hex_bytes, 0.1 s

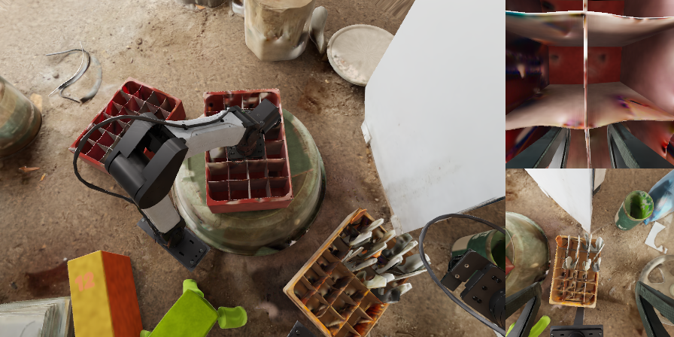R 378 503 4, 32 87 38, 79 -2 -62, 98. L -20 788 370, 0 98 21, 100 -1 8, 40. Camera 1055, 0 93 37, 100 0 0

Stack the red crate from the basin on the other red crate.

8008008008008008000008008008008037FF812FFF
